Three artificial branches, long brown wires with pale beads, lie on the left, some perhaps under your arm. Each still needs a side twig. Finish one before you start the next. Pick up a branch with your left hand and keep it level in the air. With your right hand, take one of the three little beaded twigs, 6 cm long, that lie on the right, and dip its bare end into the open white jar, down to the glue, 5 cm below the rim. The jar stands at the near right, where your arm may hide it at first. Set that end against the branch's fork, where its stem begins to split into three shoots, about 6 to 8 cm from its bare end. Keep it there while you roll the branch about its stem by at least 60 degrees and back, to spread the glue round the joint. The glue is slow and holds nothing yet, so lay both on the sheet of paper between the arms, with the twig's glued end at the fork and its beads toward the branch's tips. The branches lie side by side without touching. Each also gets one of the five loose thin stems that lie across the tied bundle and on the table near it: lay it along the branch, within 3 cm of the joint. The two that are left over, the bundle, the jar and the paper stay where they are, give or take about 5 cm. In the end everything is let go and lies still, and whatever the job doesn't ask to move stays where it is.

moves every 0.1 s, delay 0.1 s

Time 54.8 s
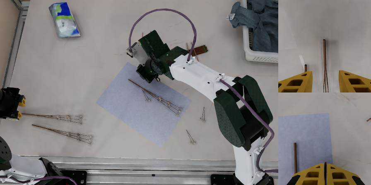C569 R495703351462587530561499579001 L388700310507600500512499599028

R475487490506493507499
R479493493505494506499
R485498496504495506499
R492504499502497505499
R495506498501497503499
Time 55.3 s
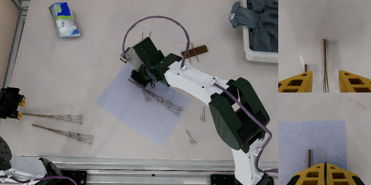C569 R489706348458585531558498582001 L388700310507600500512499599028

R494506498501497503499
R495507498500497502499
R495509497499497502499
R496509497499497502499
R495506497500497502499
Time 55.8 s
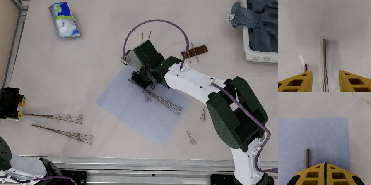C569 R489708348458585532558498582001 L388700310507600500512499599028

R496505496499497502499
R496505496499497502499
R496504496499497502499
R496503496499497502499
R496502497500497502499
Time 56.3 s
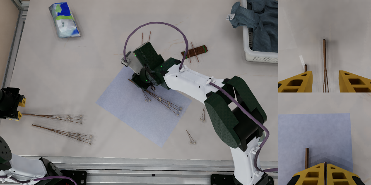C569 R490711348459586531558499582001 L388700310507600500512499599028

R495500497500497502499
R495500497500497502499
R495499497500497502499
R496500497499497502499
R496500497
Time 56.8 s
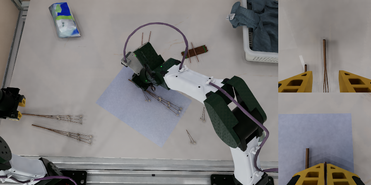C569 R489711348458585531557499582001 L388700310507600500512499599028

R497500498
hold
hold
hold
hold
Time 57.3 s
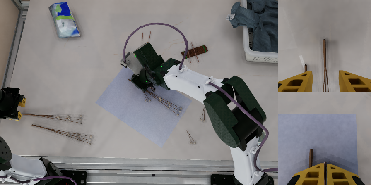C569 R489711347456585529555500583001 L388700310507600500512499599028

R500493501501501500514
R500487500501501500507
R503477498499502499500
R506467496498503497500
R509445496502507501500
